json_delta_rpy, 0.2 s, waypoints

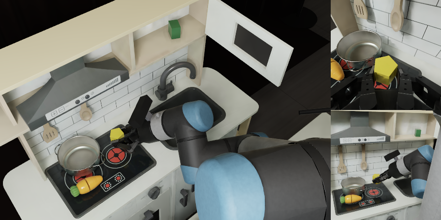R 456 112 75, 64 45 -62, 57 -82 -1, 35. Camera -91 380 914, 50 -40 -77, -62 -78 0

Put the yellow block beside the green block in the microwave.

{"arm": {"position": {"x": -30.3, "y": -2.3, "z": 18.5}, "rotation": {"roll": -0.3, "pitch": 1.6, "yaw": -11.3}, "grip": 0.00}}
